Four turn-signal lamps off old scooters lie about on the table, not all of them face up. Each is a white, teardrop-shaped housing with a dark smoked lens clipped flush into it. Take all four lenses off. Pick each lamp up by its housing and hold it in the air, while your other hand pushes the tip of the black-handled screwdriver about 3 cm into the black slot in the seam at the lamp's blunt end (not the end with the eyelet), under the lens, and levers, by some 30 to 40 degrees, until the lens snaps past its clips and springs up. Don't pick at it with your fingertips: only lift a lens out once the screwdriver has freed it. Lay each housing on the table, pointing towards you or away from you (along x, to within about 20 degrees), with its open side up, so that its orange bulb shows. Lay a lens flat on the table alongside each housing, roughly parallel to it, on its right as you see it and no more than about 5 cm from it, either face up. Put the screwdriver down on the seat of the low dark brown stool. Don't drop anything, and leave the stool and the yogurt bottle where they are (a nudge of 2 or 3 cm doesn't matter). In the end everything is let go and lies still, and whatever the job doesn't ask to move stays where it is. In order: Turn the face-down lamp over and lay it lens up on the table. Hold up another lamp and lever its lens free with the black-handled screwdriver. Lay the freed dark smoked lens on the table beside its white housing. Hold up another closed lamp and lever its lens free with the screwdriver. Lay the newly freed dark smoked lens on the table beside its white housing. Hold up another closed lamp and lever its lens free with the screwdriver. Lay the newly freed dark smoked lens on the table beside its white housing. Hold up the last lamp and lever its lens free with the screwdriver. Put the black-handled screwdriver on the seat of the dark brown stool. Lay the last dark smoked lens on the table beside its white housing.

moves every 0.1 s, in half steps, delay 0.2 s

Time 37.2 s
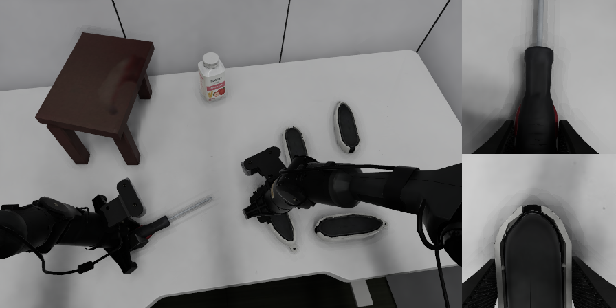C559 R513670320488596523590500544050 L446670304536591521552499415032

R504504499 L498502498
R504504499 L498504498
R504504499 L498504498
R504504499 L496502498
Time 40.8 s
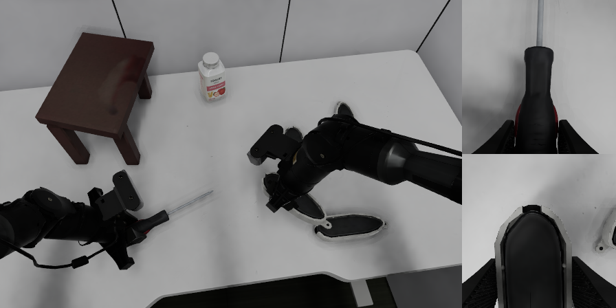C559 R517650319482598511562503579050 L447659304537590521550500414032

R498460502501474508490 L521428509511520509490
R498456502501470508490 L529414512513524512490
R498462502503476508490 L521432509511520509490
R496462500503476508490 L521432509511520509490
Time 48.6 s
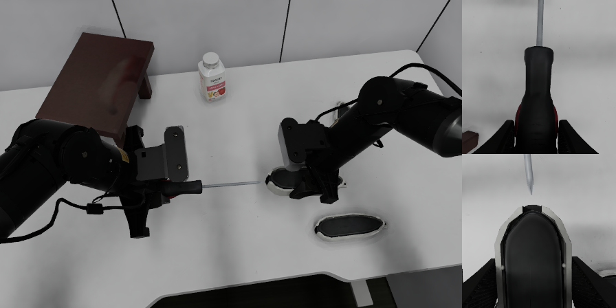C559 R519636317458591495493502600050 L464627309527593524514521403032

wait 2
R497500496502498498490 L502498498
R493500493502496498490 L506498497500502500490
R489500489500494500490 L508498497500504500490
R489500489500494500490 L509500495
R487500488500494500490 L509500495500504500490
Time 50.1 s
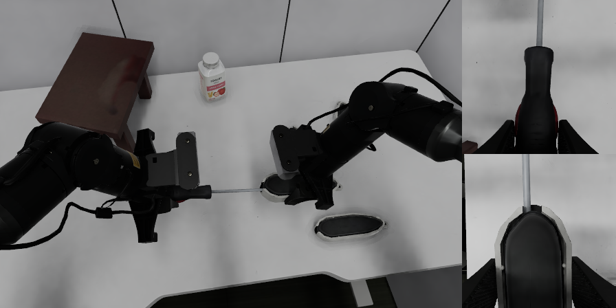C559 R516636314459591493488502599049 L469627307527593523510521403032

R498502500499500510490 L507510507503500490490
R498504498499500510490 L503512506503498488490
R498504500499500512490 L501514506502498486490
R498504502498500514490 L501512506502498486490
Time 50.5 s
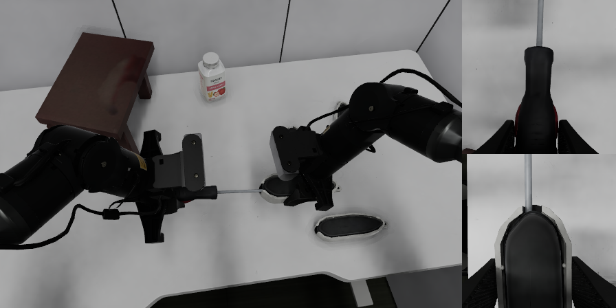C559 R515636313457590492487503599049 L471629307530592524509522403032

R500502502498500514490 L501508506502498486490
R500504502498502514490 L501510504502496486490
R498504502500502514490 L500510504502496484490
R498504504500502514490 L500508504502496486490
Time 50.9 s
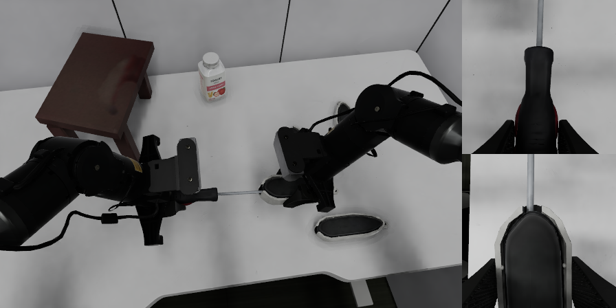C559 R515637313452587490486503599049 L471632308536590524510522403032

R498502504500502514490 L501508504502496484490
R498502504498502514490 L501508504504496484490
R498502502498502514490 L501508504504496486490
R498502502498502514490 L503510504502496486490
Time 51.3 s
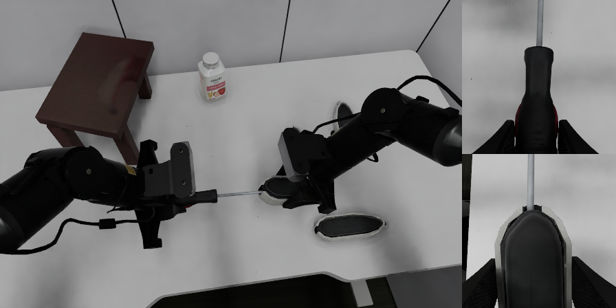C559 R515638313446584490486503599049 L471634307542587525512522403032

R498504502498502514490 L501512504502498484490
R498504502499502512490 L500512504500498486490
R500506502498500514490 L500514502500498486490
R500508502496502514490 L502518502500498486490
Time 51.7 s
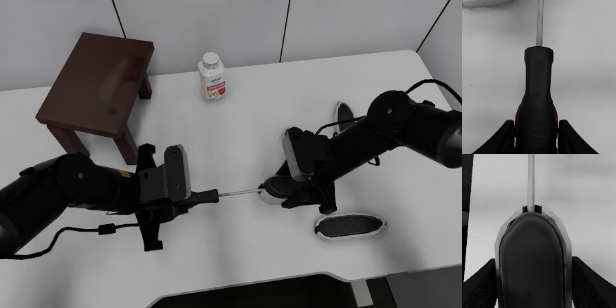C559 R514638313441580490486502599049 L471636308548583527513523404032

R500508502497502512490 L502520500499498488490
R500508502497502508490 L500514500499498492490
R500506502 L500508502497498496490
R500506502 L500506502
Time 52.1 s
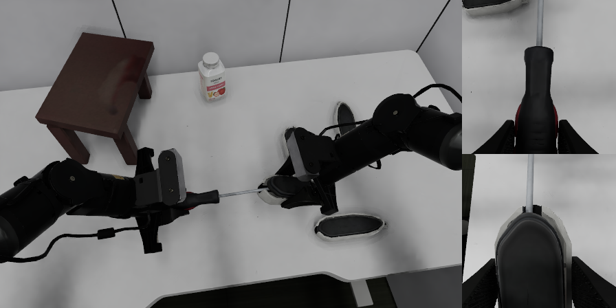C559 R514638313436576490486501599049 L472637308553580528515524404032

R502508500 L498506500
R502508502 L498504500
R502506502 L500504500
R502506502 L500504500
R502506502 L500504500
R502506502 L500504500
R502506502 L500504500
R502506500
R500504500
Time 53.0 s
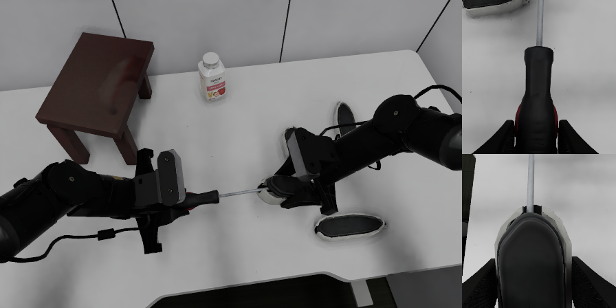C559 R514638314435576490487502599049 L471638308553580528515523404032

hold
hold
hold
R518498502 L484502498
R536496502 L468504496
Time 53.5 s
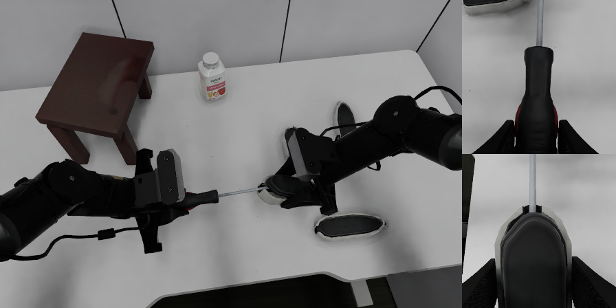C559 R514638314435576490487502599049 L471638308553580528516523404032

R530500500491502495490 L443502487498496500490
R517502492483504488490 L429498475498494502490
R507500491485504488490 L439496472498494502490
R493504493484508484490 L437490470496490503490
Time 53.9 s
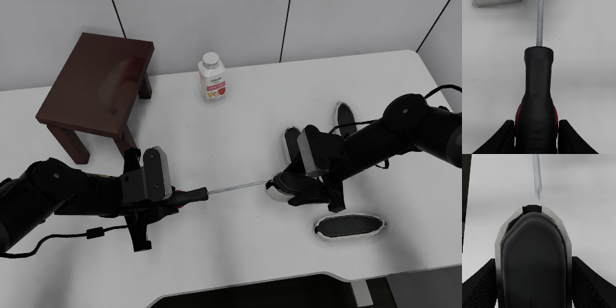C559 R518639315436576489490505599049 L463638308553580529521521404032

R481506492482510482490 L430488467495488505490
R473508491478512479490 L420486462493484507490
R481506492486508484490 L445492469493488505490
R481506492486510482490 L444492467493486507490
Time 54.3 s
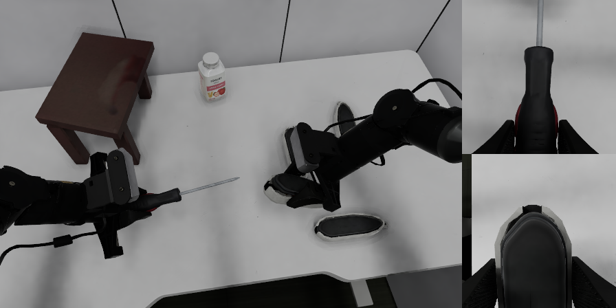C559 R516640314442580486497515599049 L452635305550581533529520406032

R479508491486512480490 L436490466493482507490
R473510493485516478490 L422488462491478507490
R481506494490510485490 L445494469493486507490
R480506496490512483490 L445494469493484507490
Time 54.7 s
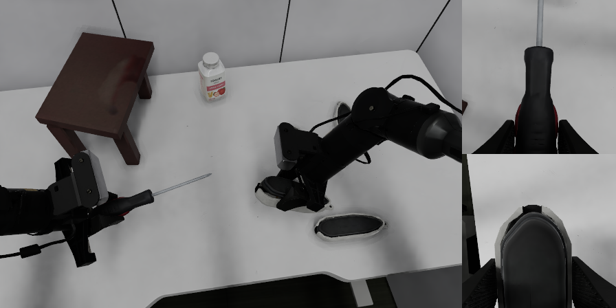C559 R513642313449584483506523597049 L441632302544583536539519410032

R476508495490516481490 L437490468491480509490
R474508495491518479490 L430486467491476509490
R468512494491524475490 L425484469491474509490
R462514495492530471490 L425480471491474509490
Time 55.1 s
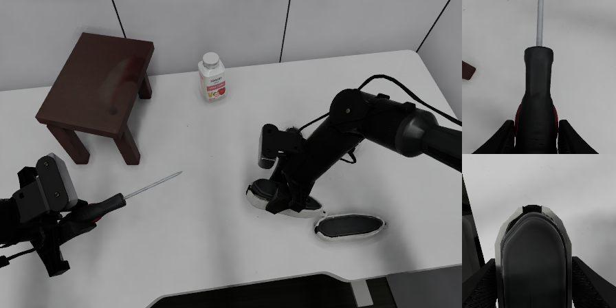C559 R509644312456588482517528594049 L431630297537586537549516414032

R458516495494536469490 L433482472491476509490
R458516497496540469490 L443486475491480509490
R458516497500542470490 L460490481493488507490
R458516499503544472490 L474494485493492505490
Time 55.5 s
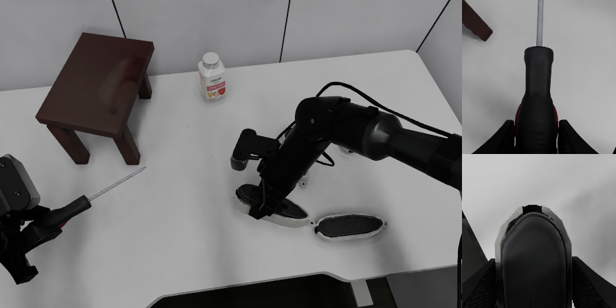C559 R503648311468593483538529588049 L420627294528588537561514422032

R456514501505544474490 L487496490496496503490
R457514503509544477490 L493500493
R455512503510546481490 L497500496
R458512501512546481490 L497500496
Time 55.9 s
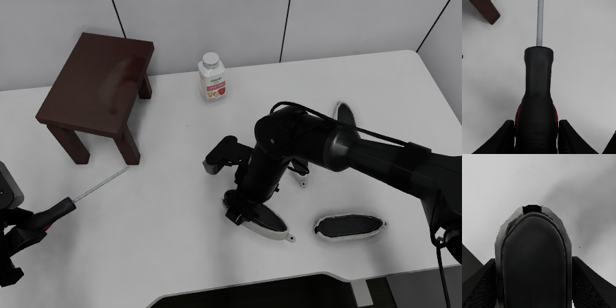C559 R495652309481598491564520574049 L417626293526590536564512424032

R457512503516548486490 L497500496
R455512503518548488490 L497500496
R455512505519548490490 L497502496
R451510506521548495490 L497502496
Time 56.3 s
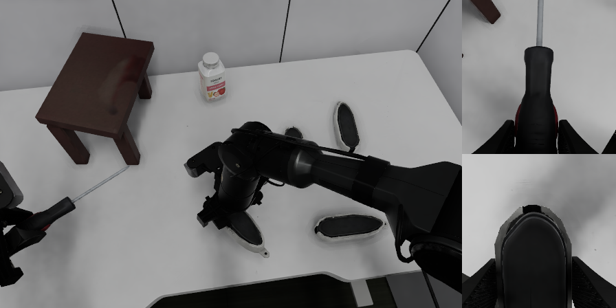C559 R490656308489599499581510558049 L417626293526590536564512424032

R451510506523548497490 L499502496
R451510506524546501490 L499500496
R451512506524544503490
R449512506524544505490
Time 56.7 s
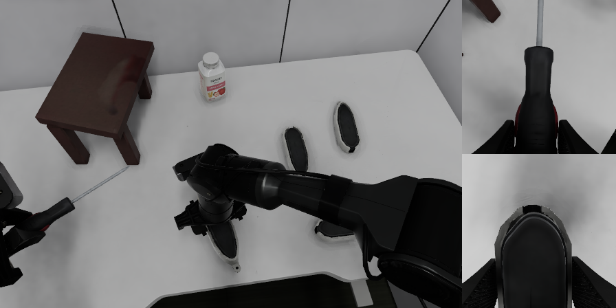C559 R483659307496599510594501535049 L416626292525590536564512424032

R451516506521538507490
R451520506521534509490
R459528505515520506490
R465534506511510505490
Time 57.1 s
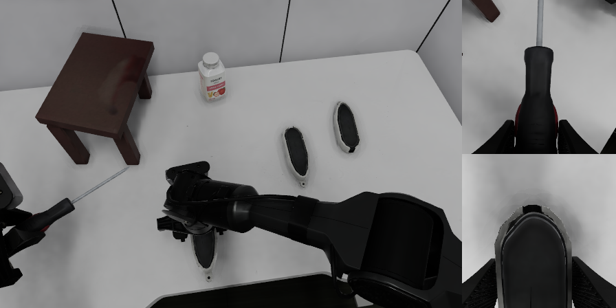C559 R477665306499598520599499513049 L416626292525590536564512424032

R477526507509502505490
R483516510507500505490
R487504508507498505490
R491502505506498501490
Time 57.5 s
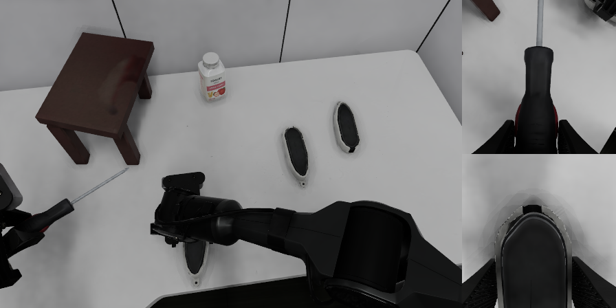C559 R474670306498597523600500508049 L416626292525590536564513424032

R493502505504498500515
R496502503504498500515
R496500503504498500511
R493496505
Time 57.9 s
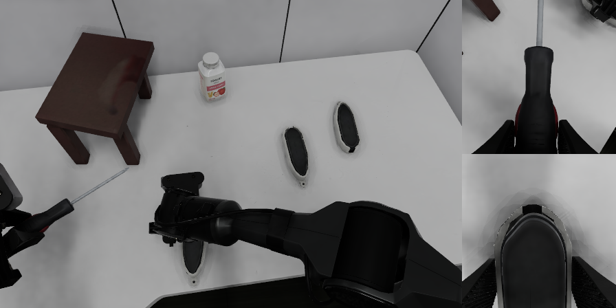C559 R473671307498597524600500508063 L416626292525590536564513424032

R495496505
R496496503
R495482507
R495472509506496501500
R495468511506496501500
R495464509506494501500
R497460510506496501500
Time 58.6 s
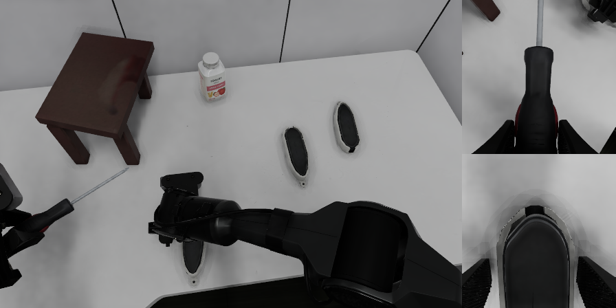C559 R473670307497597524600501509064 L416626292525590536564513424032

R497460510506496501500
R497462512
R497466512
R499478512
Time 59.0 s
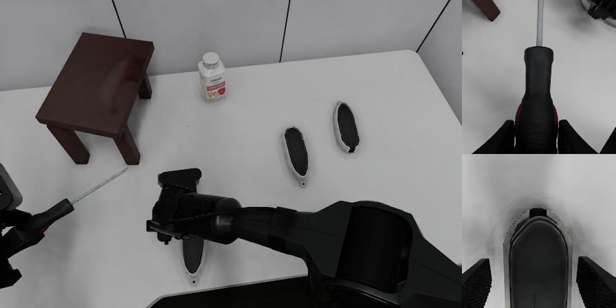C559 R472667307497597524599501510063 L416626292525590536564513424032

R499488512
R499488512
R499488510
R499488510
R499488510
R499488510
R499488508
R499488508
R499488508
R499488508
R499488508
R499490508
R497490508
R497492506
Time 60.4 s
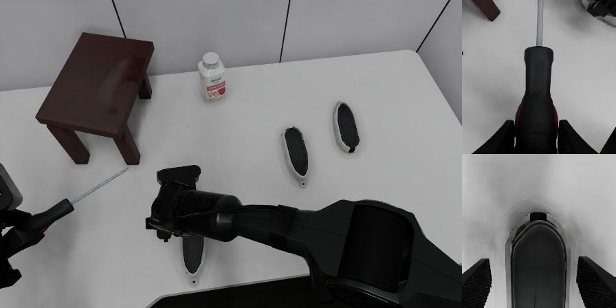C559 R472666308497597525599500510064 L416626292525590536564513424032

R497492506
R497492506
R498492504
R498492504
R498494504
R499494506
R498494504
R498494504
R500494504
R500494504
R498494504
R500494504
R501492504
R503492506
R505490507
R505492505
R506496503
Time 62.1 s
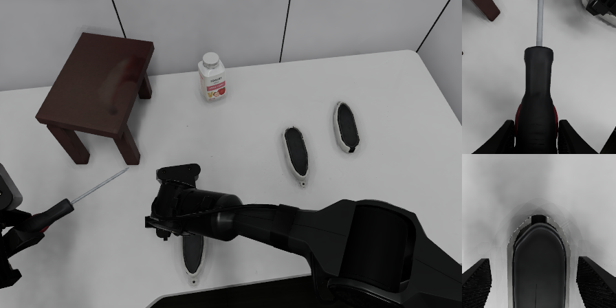C559 R472665309496597526599501510064 L416626292525590536564513424032

R506498503
R506500503502500498470
R506500503502500498470
R506500501502500498483
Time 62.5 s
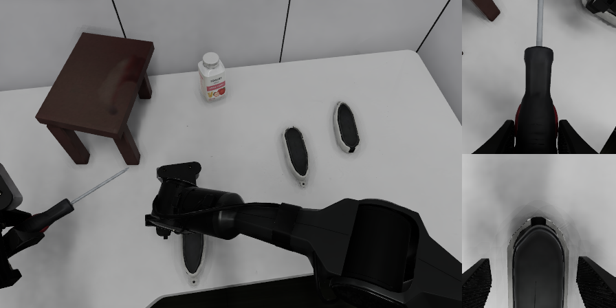C559 R472664309496597526599501510051 L416626292525590536564513424032

R506500501
R504500500
hold
R504500500500502500506
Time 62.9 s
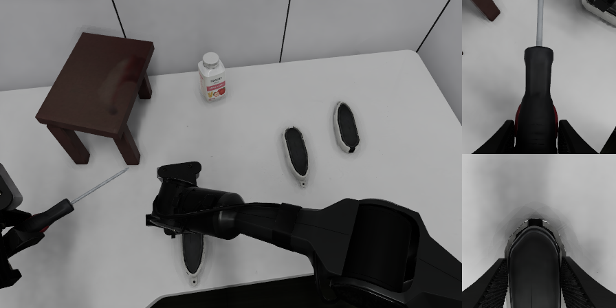C559 R473664309496596526599501511038 L416626292525590536564513424032

hold
hold
hold
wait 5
R500482500
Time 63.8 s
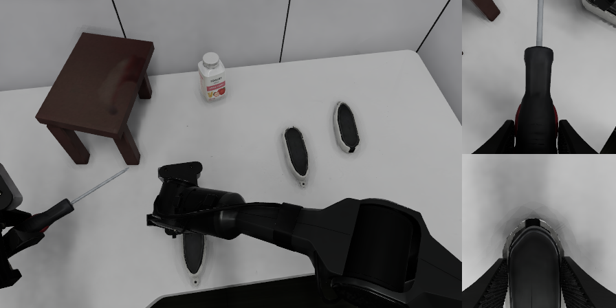C559 R473664309497596526599501510038 L416626292525590536564513424032

R502464500
R530460504494500497500
R558462505486498496500
R562472506484498496500
R570502503482498496500
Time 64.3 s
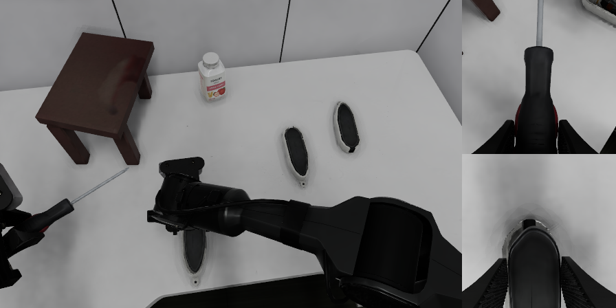C559 R476659310496597525600501509038 L416626292525590536564513424032

R569522498482498498500
R559528495484498498500
R529536497492498503500
R506538497
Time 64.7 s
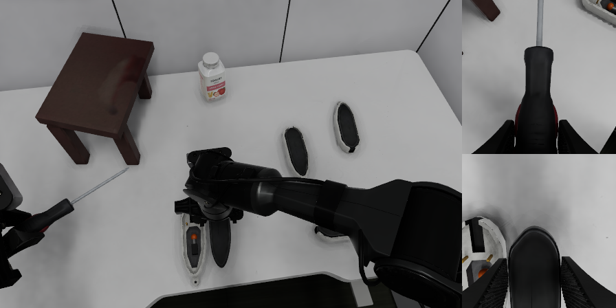C559 R490661311500599515600499509038 L416626292525590536564513424032

R494540497
R492536497
R494536497
R498534498
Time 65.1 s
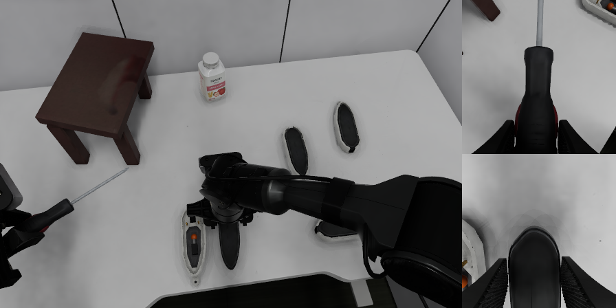C559 R491665311498599515600501509038 L416626292525590536564513424032

R498532498
R498530498
R498528498
R498526498
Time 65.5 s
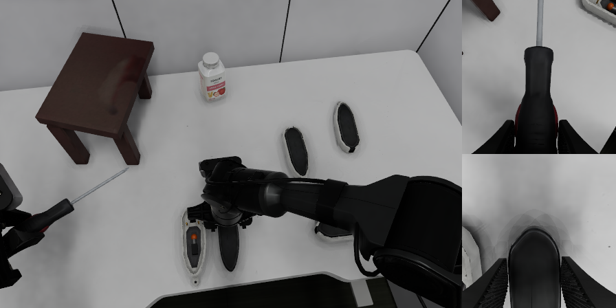C559 R490669311497599515599501510038 L416626292525590536564513424032

R498526498
R500522498
R500518498
R500514498498500498514
